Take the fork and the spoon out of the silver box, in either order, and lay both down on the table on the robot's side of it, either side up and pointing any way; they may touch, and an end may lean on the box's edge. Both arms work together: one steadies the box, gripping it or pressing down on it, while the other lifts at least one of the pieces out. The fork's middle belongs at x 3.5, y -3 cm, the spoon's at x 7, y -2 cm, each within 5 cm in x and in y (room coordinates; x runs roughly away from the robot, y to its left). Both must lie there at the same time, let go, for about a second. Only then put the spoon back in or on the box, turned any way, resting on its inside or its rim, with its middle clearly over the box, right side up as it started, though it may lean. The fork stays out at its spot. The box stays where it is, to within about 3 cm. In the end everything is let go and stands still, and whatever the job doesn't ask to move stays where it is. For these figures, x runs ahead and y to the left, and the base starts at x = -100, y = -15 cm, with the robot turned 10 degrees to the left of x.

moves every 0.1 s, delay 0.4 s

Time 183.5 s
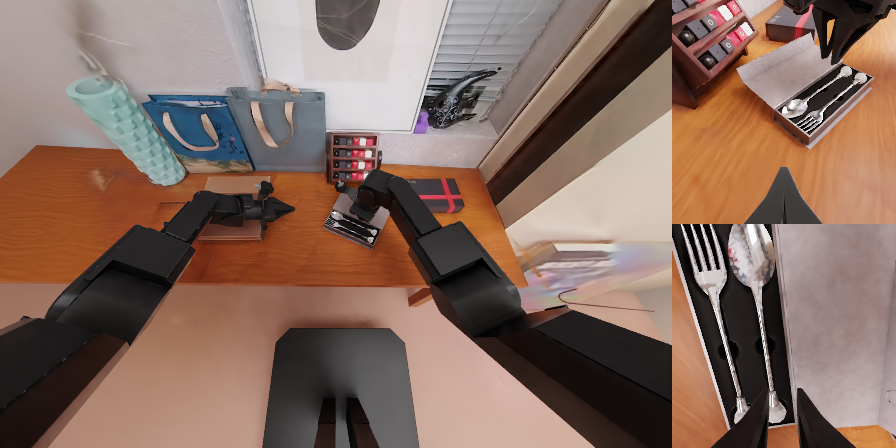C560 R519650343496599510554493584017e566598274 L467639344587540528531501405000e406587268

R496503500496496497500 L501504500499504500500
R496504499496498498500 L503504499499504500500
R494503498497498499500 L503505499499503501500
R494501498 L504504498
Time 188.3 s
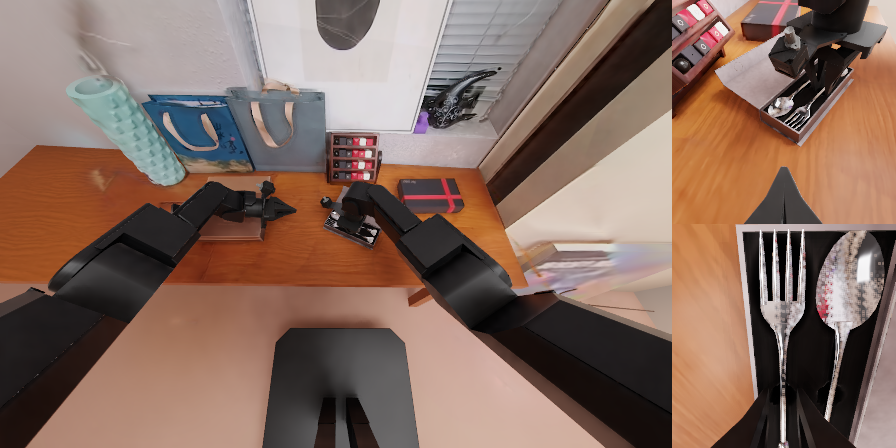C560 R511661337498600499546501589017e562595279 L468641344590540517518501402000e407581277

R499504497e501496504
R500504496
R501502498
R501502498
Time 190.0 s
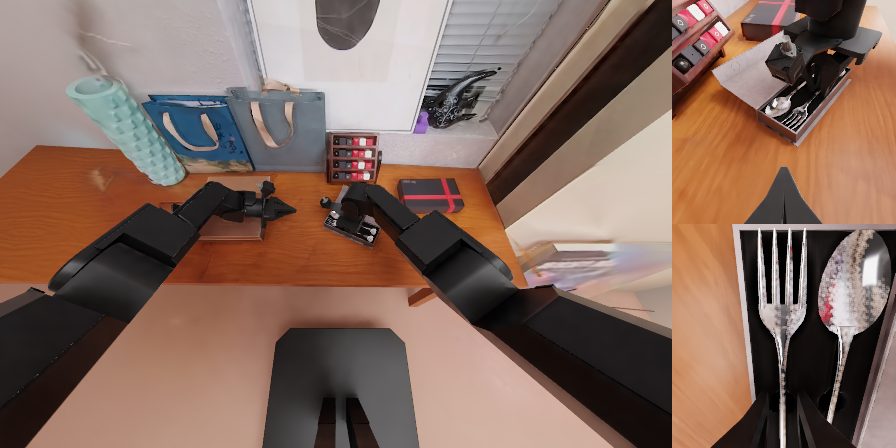C560 R511662338498600501545500589007e562593281 L468641344590540517518501402000e407581277

R501502497
R501491499
R502481500
R495474490
R488470482504500504496
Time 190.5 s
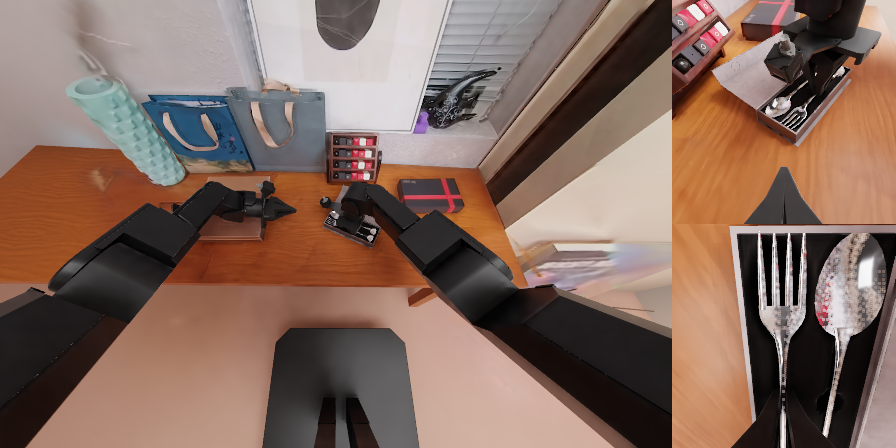C560 R511662338498600501545500589004e562593281 L468641344590540517518501402000e407581277

R484477487504499505497
R483485486504498505497e507506489
R485488481504499503497e508506488
R486490476505497502497
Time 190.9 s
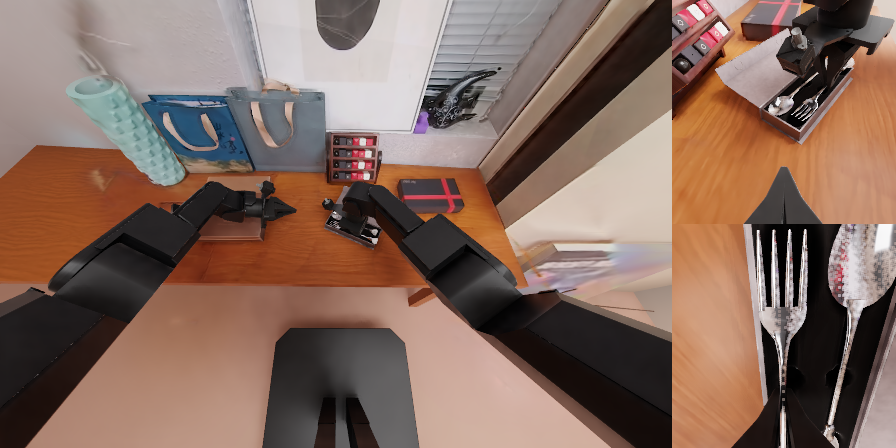C560 R513658331503600496546502589004e565596278 L468641344590540517518501402000e407581277

R485498473503498503496
R487498481503498502497
R489495490504499502497
R491493498504499502496e504498501
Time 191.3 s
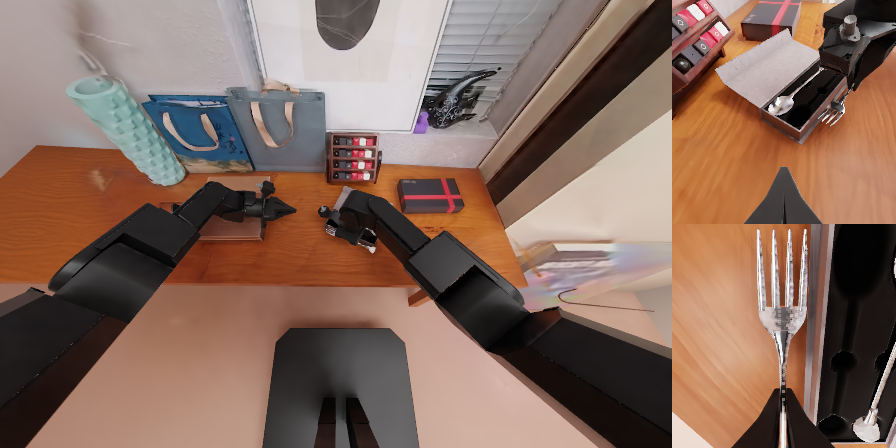C560 R510657322501600497546502589004e567600271 L468641344590540517518501402000e407581277

R493496502503499503497e505495507
R496499506503499502497
R497498510503500502497
R496498510
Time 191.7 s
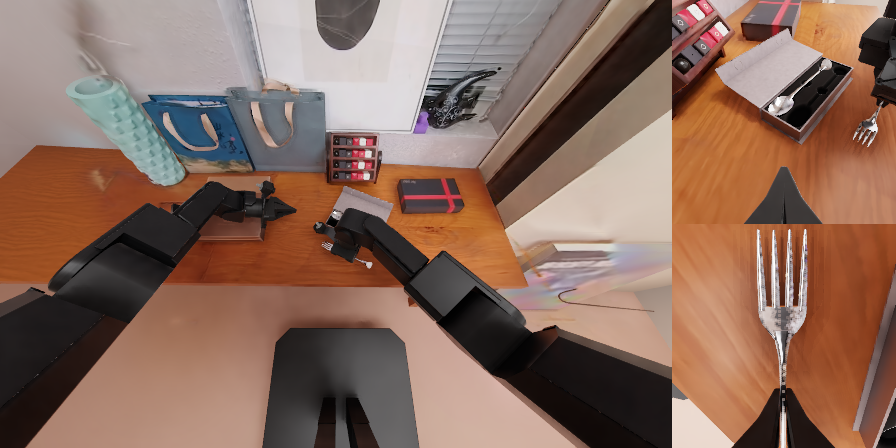C560 R507660314501600497545502589004e567603265 L468641344590540517518501402000e407581277

R496496510
R495496510
R494496511503499501497e500493511
R494497510503499501497e500493512
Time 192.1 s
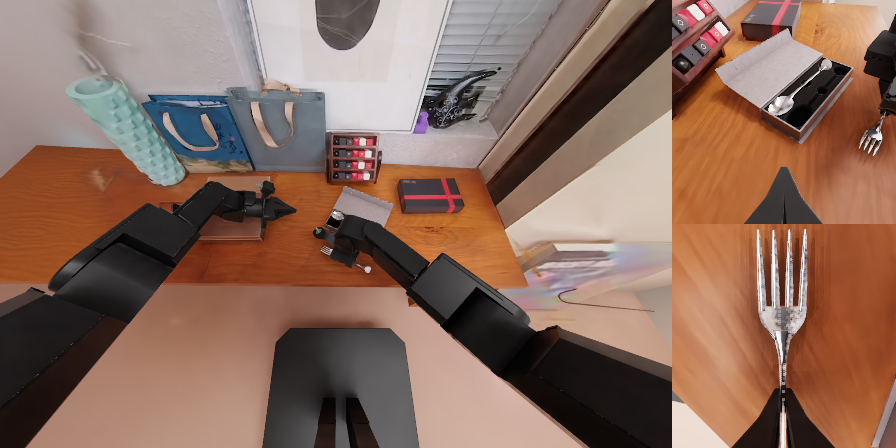C560 R507664312499600497545503589004e569603265 L468641344590540517518501402000e407581277

R496497509
R499497506
R500496506
R500496506
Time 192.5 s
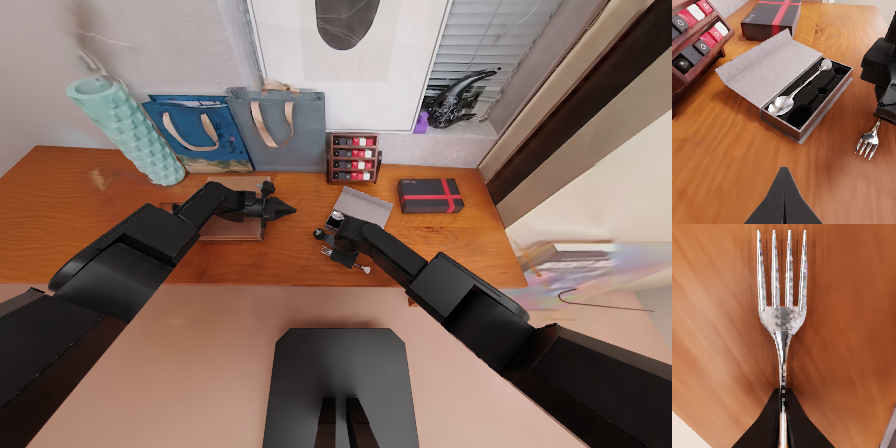C560 R506666313499600498544502590004e568602267 L468641344590540517518501402000e407581277

R500496506
R500496506
R500497505
R500497504
R500497503
R500497502
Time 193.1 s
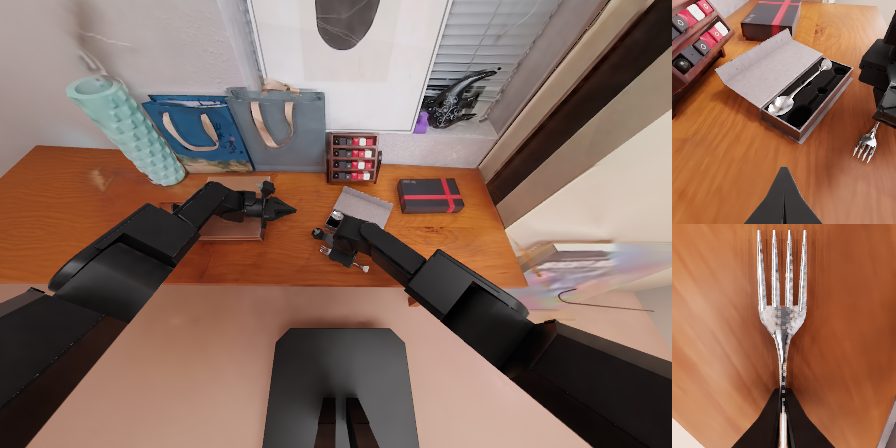C560 R506666313499600499544502590004e568601268 L468641344590540517518501402000e407581277

R499497501
R498497501
R498497501
R498497501
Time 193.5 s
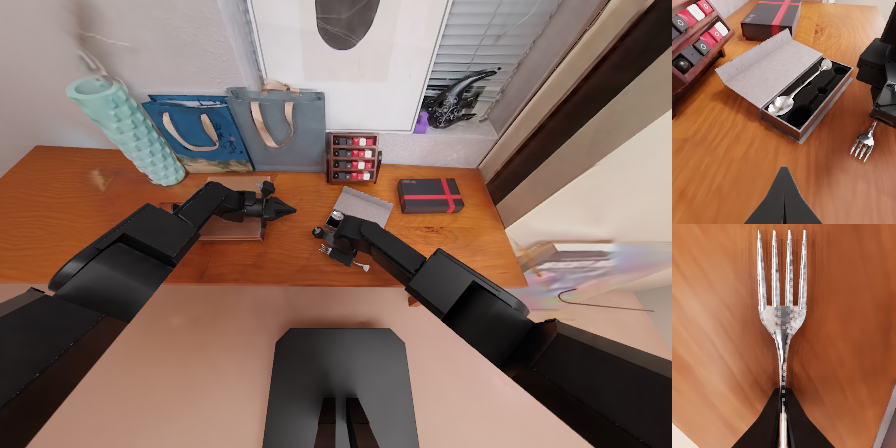C560 R506665315499600499544501590004e569601268 L468641344590540517518501402000e407581277

R498497501
R499498501
R499498501
R499498501
R499498501
R499498501
R499498500
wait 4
R500500500500500500515
R500500500500500500515
R500500500500500500512
hold
hold
hold
